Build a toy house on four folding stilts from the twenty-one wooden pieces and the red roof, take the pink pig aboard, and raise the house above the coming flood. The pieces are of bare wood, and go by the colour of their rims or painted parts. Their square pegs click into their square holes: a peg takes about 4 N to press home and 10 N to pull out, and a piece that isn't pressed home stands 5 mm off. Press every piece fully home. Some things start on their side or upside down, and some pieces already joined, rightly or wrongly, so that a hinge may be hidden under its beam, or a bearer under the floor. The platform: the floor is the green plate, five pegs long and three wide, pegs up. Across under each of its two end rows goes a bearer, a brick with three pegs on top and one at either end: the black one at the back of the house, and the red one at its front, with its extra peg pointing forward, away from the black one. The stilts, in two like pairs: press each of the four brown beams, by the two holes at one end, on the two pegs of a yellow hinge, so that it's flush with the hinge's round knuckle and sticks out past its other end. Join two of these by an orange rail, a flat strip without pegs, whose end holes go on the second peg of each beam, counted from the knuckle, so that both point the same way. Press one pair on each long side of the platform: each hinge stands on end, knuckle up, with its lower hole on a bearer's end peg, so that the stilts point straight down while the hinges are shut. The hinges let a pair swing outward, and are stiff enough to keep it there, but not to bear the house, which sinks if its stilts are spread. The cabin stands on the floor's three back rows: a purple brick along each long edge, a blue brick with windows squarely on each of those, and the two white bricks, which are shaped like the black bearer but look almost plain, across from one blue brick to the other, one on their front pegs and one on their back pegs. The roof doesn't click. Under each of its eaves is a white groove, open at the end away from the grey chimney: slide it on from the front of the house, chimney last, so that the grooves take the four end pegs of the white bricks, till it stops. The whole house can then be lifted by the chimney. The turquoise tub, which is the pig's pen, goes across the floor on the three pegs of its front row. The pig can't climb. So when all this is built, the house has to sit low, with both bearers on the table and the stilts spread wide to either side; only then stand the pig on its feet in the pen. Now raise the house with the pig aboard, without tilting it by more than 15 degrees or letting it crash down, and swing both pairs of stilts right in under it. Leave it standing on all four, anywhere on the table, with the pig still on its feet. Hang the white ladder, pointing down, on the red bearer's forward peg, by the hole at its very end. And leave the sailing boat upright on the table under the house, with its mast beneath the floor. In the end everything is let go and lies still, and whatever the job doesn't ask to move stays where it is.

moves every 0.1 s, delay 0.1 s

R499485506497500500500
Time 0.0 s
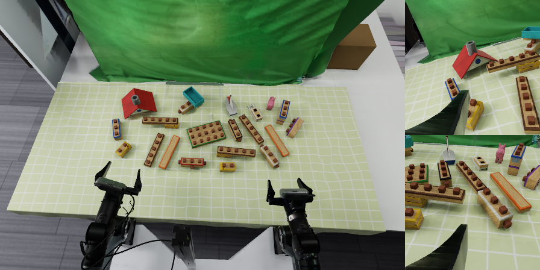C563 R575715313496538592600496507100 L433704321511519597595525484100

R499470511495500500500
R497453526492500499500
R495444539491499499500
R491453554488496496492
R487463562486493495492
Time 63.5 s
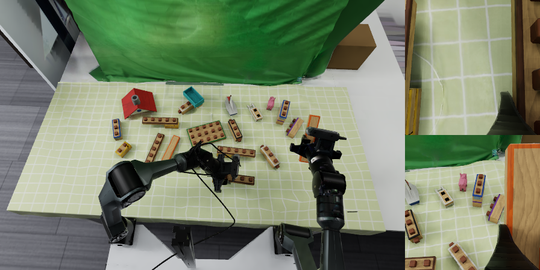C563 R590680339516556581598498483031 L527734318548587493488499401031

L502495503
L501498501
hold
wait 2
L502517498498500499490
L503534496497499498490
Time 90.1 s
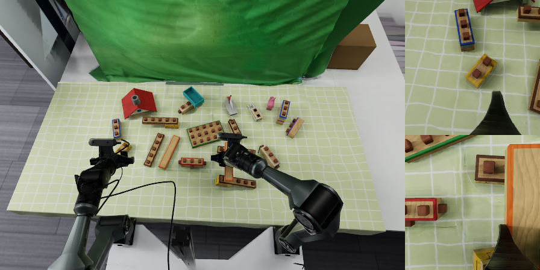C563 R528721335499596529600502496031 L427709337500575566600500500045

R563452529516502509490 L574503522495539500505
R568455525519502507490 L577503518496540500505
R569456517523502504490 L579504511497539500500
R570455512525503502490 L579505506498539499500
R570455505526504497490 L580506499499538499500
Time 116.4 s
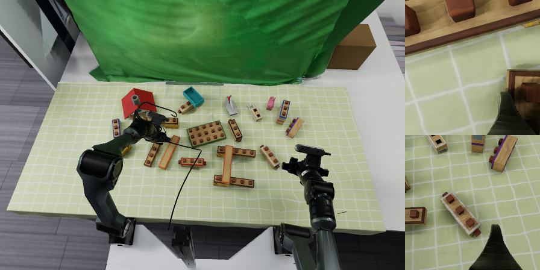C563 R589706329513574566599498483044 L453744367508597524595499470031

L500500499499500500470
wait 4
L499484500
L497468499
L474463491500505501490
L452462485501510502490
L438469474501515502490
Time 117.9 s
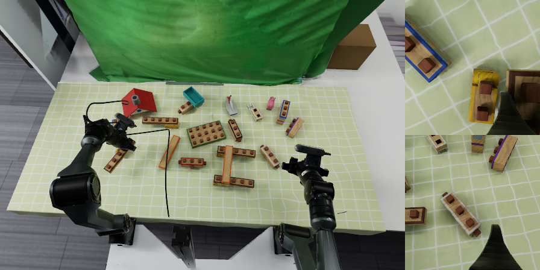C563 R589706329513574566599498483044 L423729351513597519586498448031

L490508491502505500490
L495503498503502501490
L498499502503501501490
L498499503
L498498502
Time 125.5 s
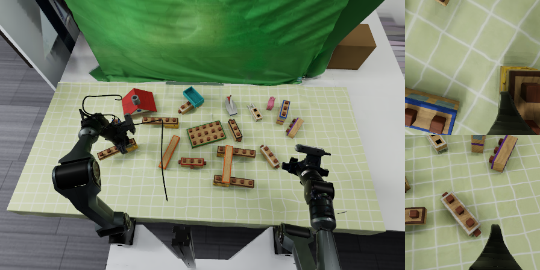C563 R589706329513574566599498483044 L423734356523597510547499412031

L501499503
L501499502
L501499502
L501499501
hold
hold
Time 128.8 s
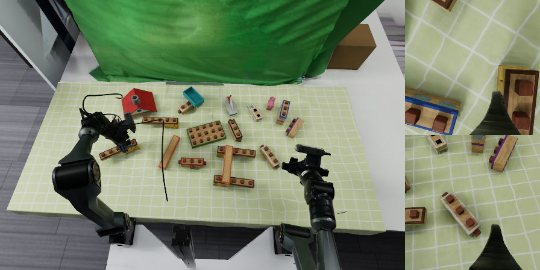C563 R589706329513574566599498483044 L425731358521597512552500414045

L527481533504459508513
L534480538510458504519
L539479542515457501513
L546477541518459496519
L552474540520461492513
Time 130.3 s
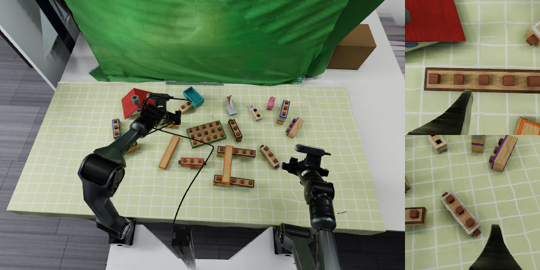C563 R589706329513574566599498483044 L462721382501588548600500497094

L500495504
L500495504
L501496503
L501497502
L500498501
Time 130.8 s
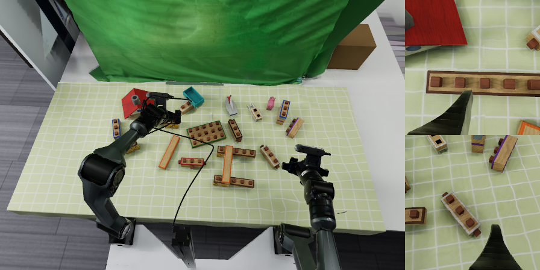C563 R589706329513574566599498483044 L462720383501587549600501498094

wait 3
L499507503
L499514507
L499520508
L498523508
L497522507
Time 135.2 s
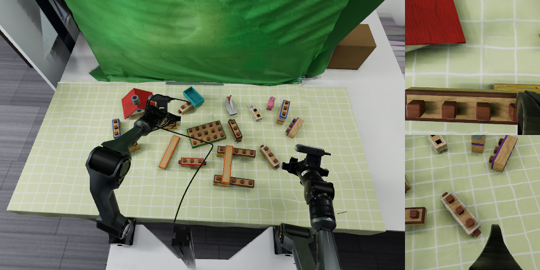C563 R589706329513574566599498483044 L461731386501589546600500498000

L502482510506500499540
L502481511506500499540
L502481512506501499540
L502483511506501499540
L501486508505500499540
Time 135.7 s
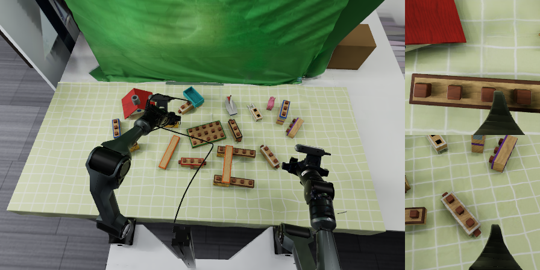C563 R589706329513574566599498483044 L461730386501589546600500498042

L500491505503500499540
L500495504502500500540
L500497503502501500540
L500499502501500500540
L500500501501500500540
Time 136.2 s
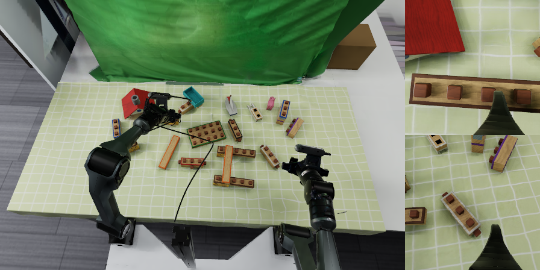C563 R589706329513574566599498483044 L462727388502587549600499497042

L500500500500500500540
L500500500500500500540
L500501500500500500540
L500501500500500500540
L500489495500500500540
L499477490500500500540
L499471483499500500540
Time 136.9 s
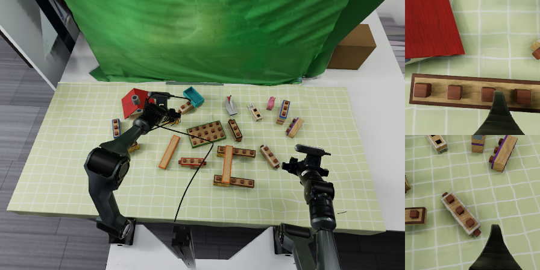C563 R589706329513574566599498483044 L461725388502586550600499497042

L501470477498500500540
L502489484498500500540
L502509492497500501540
L501517495497500501540
L502515496497500500540
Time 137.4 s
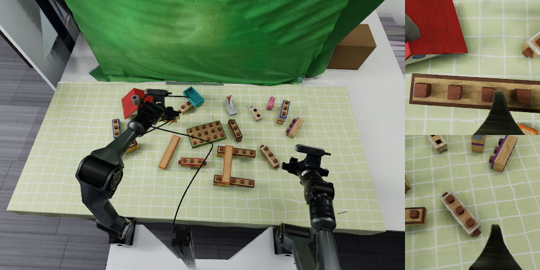C563 R589706329513574566599498483044 L461716384502586552600499498042

L502512497497500501540
L502511498497501501540
L501510498497500501540
L501510498498500501540
L501508498498500500540
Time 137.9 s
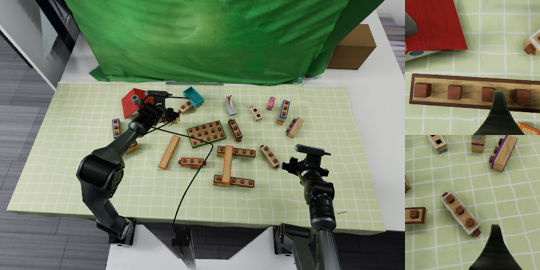C563 R589706329513574566599498483044 L461718383502586551600499498042

L500505498499500500540
L500503499499500500540
L500502499499500500540
L500501500500500500540
L500500500500500500540
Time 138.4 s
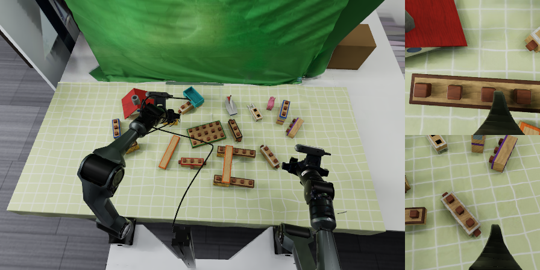C563 R589706329513574566599498483044 L461720383501587549600500498042

L500500500500500500540
L511504487494501500540
L521509474488502500540
L530513459481503500540
L534512451478503500540
L526515463483502500540
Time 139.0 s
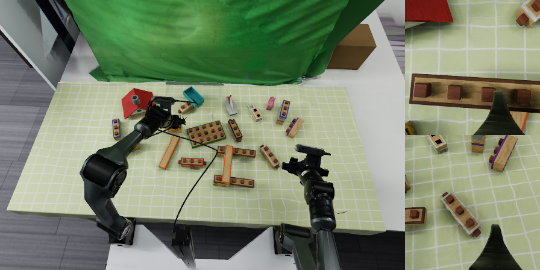C563 R589706329513574566599498483044 L468723374502593538600500495042

L517519477489501500540
L508514490494500500540
L502508495497500500540
L499504497498500500540
L499504498498500500540
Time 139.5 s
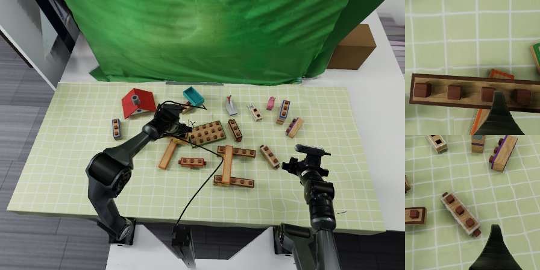C563 R589706329513574566599498483044 L474727367502596527600500493042

L499504498498500500540
L499504497498499500540
L499503497498499500540
L500503497498500500540
L499486499499500500540
L499470499500500500540
L478458496503498498540
L458450493508497497540
L440453487513496496540
L432462479514496497540
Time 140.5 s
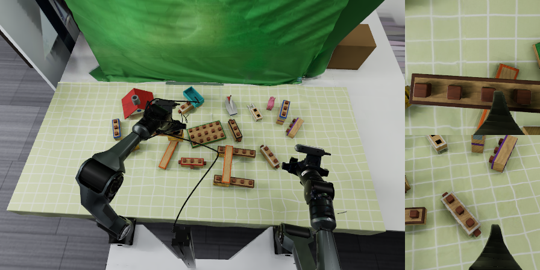C563 R589706329513574566599498483044 L466717365504596529600497496042

L432472472516496498540
L434476467518496499540
L439482462520495501540
L442486458520494502540
L451492458520493504540
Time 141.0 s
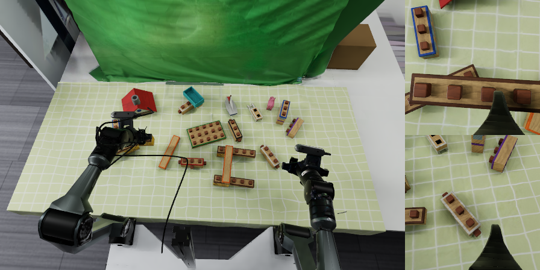C563 R589706329513574566599498483044 L437709351503588547600494503042

L458496461519493505540
L468498469516494506540
L476499476514496506540
L486496488510498505540
L493493497507499503540
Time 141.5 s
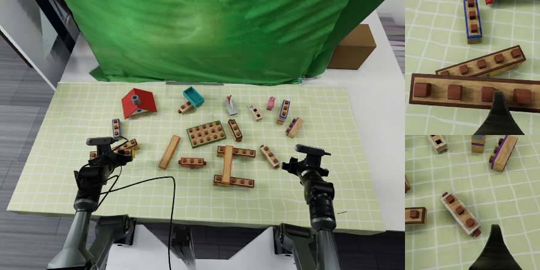C563 R589706329513574566599498483044 L422711336494578563599498512042

L497491502505500502540
L498491503504500501540
L499491503504500501540
L499492503504500501540
L499493503503500501540
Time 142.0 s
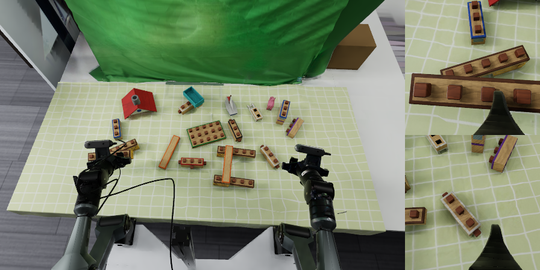C563 R589706329513574566599498483044 L421710335493576565599498512042

L499495502502500501540
L499496501501500501540
L499497501501500501540
L499498501501500500540
L499498501501500500540
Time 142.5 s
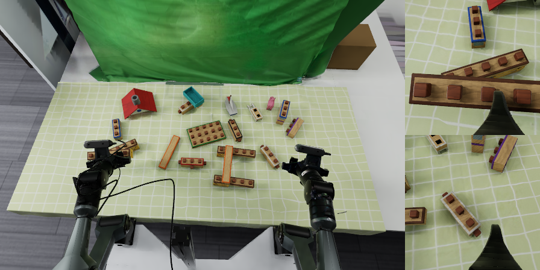C563 R589706329513574566599498483044 L421709335493575566599499512042

L500498501500500500540
L500499501500500500540
L500499500500500500540
L500501499500500500540
L500501499500500500540
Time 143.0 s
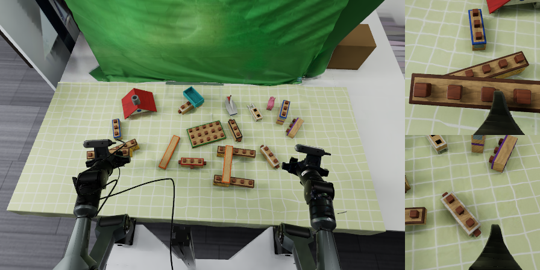C563 R589706329513574566599498483044 L421708336493574567599499512042

L506510499494497496540
L512519499488493492540
L514524498484489490540
L513528497481486492540
L511527496482484495540
L509526497484482498540
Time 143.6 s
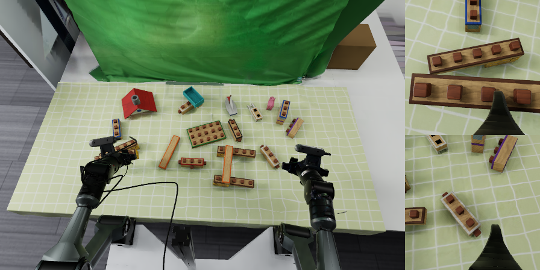C563 R589706329513574566599498483044 L426714336494583555597492523042

L506522498487481501540
L505520499489480504540
L504522497492485505540
L504524495496489504540
L501518495497494503540
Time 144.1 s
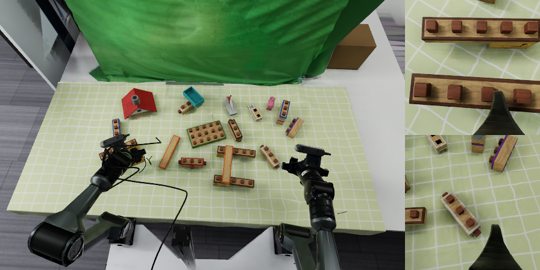C563 R589706329513574566599498483044 L430722337483590540589497545042

L498514494497497503540
L497509495497499503540
L497508495497500502540
L496507495497500502540
L496508495497500502540
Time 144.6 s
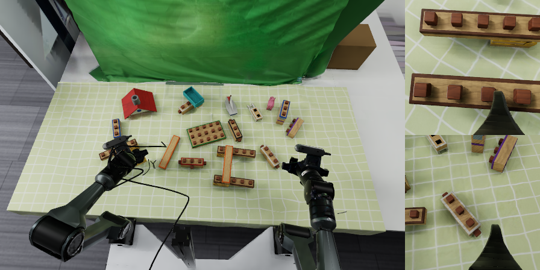C563 R589706329513574566599498483044 L431725336480590540588498548042

L497506496497500502540
L498504497498500502540
L498501498499500501540
L499501498499499501540
L499500499499500500540
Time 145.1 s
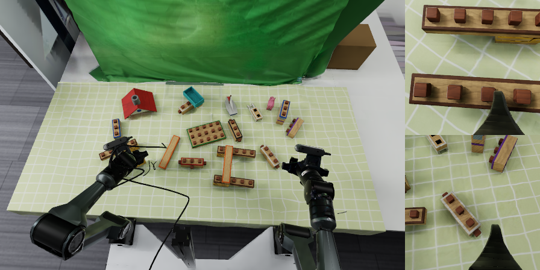C563 R589706329513574566599498483044 L430726335479590538588500548042

L499500499500500500540
L502500493500500500540
L505501487499499500540
L506501484500499500540
L506501484501499500540
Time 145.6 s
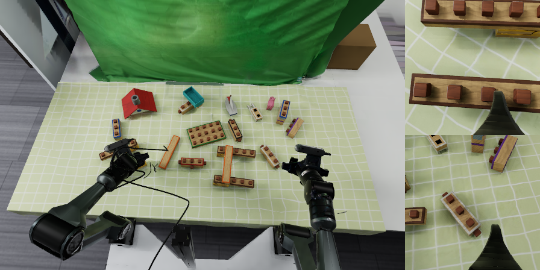C563 R589706329513574566599498483044 L431727333479591537588501548042

L505501485501499500540
L505502487501499500540
L504502489501499500540
L503501491501499500540
L502501494501499500540
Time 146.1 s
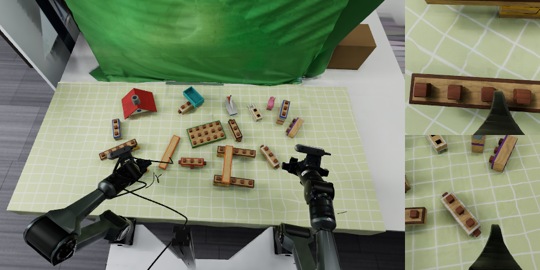C563 R589706329513574566599498483044 L434729327479591536588502548042

L501501497502499500540
L500501498502499500540
L500502498501499500540
L501502499501500499540
L501502500501500499540
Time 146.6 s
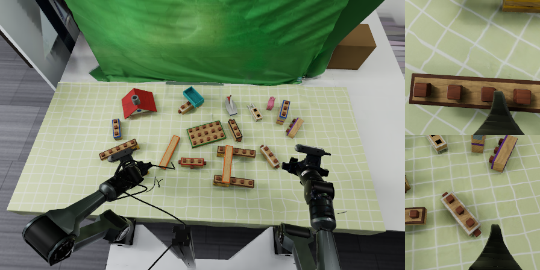C563 R589706329513574566599498483044 L434730326477590536587502549042

L501501501501500499540
L501501502501500499540
L502501502501500499540
L502501501501500499540
L501501501501500499540
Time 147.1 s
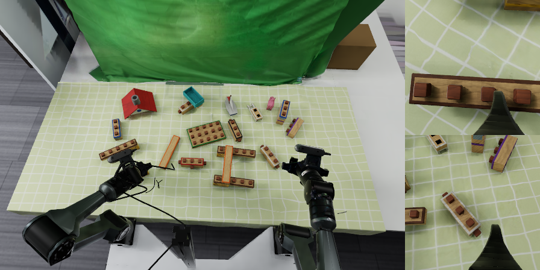C563 R589706329513574566599498483044 L434731325477590536587502549042

L501501501501500500540
L501501501501501500540
L501500501501501499540
L501500501500501499540
L501500501500500499540
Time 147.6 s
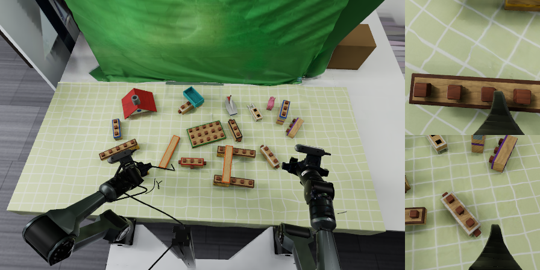C563 R589706329513574566599498483044 L434731325477590537587502549042

L502500501500500499540
L502500501500500499540
L502500501500500499540
L502500501501500499540
L500500500500500500540
L499500499499500501540
L499500499499500501540
L499500499500499501540
L499500499500500500540
L499500499500500500485
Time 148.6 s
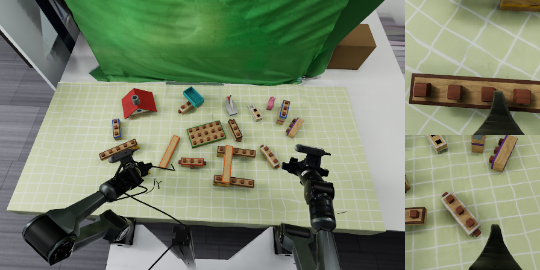C563 R589706329513574566599498483044 L435731326479590538588500548042

L499500500500500501485
L500500499500500500488
hold
hold
L500500500
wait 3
L500482500
L500465501
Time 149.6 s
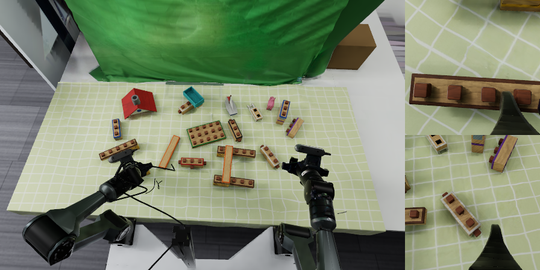C563 R589706329513574566599498483044 L434731326479590538587501548028

L522466515494517500500
L544477529487534499500
L559494542485547498513
L564506550486552497513
L559512551492549495520
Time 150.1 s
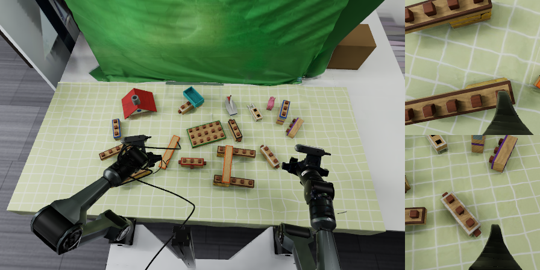C563 R589706329513574566599498483044 L447723334490595530599506515037

L553512551497544494515
L537516539500530495510
L525520529502519496500
L513513517502508497500
L507505511502503497500
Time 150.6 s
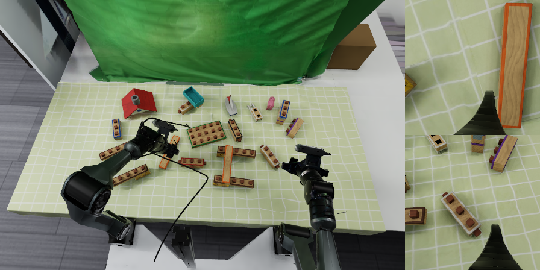C563 R589706329513574566599498483044 L464731348507597522594501466057

L505499508502501498500
L504497508503500498500
L504497507503500498500
L504497507503500498500
L503498505
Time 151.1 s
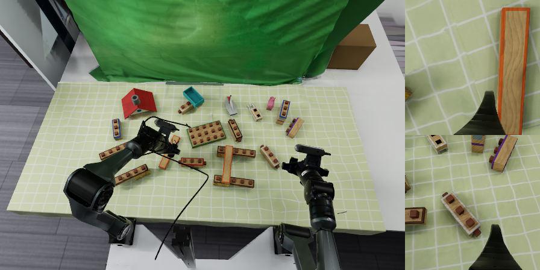C563 R589706329513574566599498483044 L464732349508597522594500465057

L502498503
L501499502
hold
hold
hold
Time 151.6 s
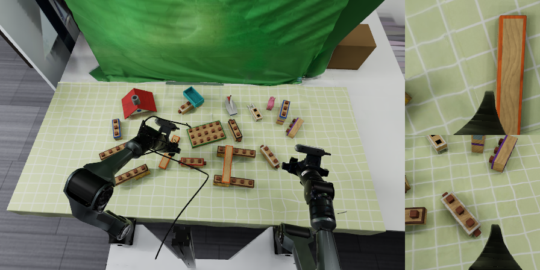C563 R589706329513574566599498483044 L465731350509597524594500465057

hold
L501510502
L501519504
L501525504
L500528502
L500526501
L499523500
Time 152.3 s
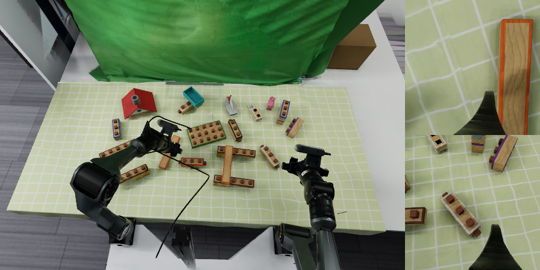C563 R589706329513574566599498483044 L467738353510596525593499464057

L498518499
L498515499
L498510498499499501493
L497506497499499501493
L496504496
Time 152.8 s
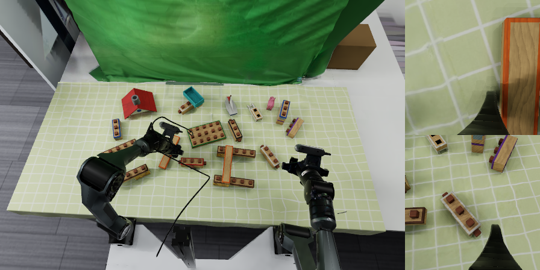C563 R589706329513574566599498483044 L467744354511596525593499464053

L496503496
L496503496
L496504495
L497503496499500501460
L498501498499500500460
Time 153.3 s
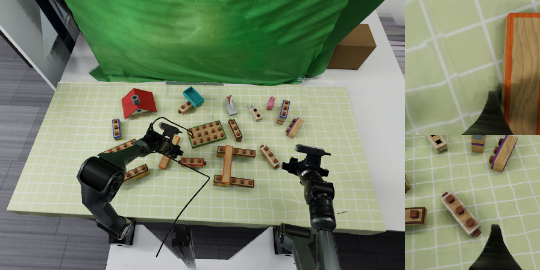C563 R589706329513574566599498483044 L467744353510597524594499465043

L500500500500500500464
L500500500500500500470
L500500500500500500470
L500500500500500500470
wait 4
L500484500
L500469500
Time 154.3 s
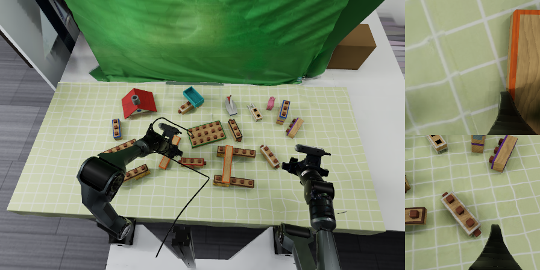C563 R589706329513574566599498483044 L466744353510597524594499465031

L488451506503491498490
L477439513507482496490
L458450504505471496490
L444464491501464497490
L437482475496461499490
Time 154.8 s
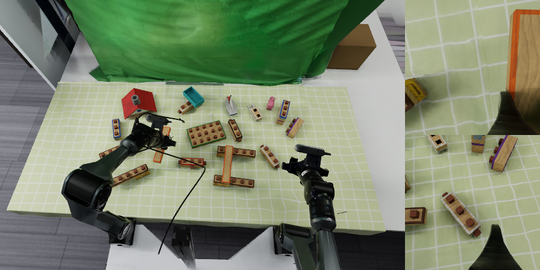C563 R589706329513574566599498483044 L457728355507595530599497486031

L435494464493460501490
L442497461493462501490
L449495464495465501490
L463501476498476501490
L475509486499486501490
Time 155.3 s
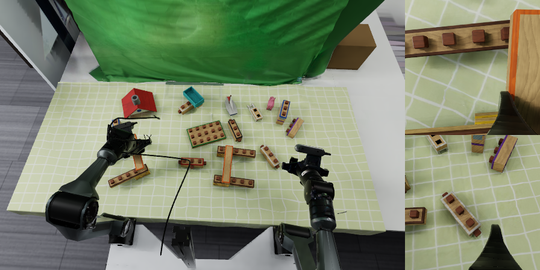C563 R589706329513574566599498483044 L433725344492597522592499538031

L487508493500494501490
L495502499
L499498502
L499497502
L499497501
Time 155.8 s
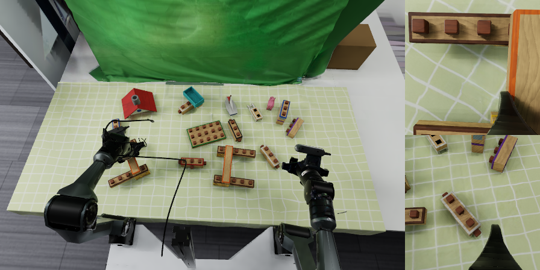C563 R589706329513574566599498483044 L428728341489597520589500546031

L499497501
L500498501
L500498501
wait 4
L498502499
L495505499
L495505499
L497505499
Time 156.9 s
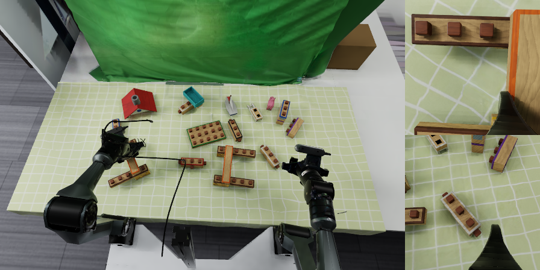C563 R589706329513574566599498483044 L427728341489597522588499547031

L499503499
L500502499
hold
hold
hold
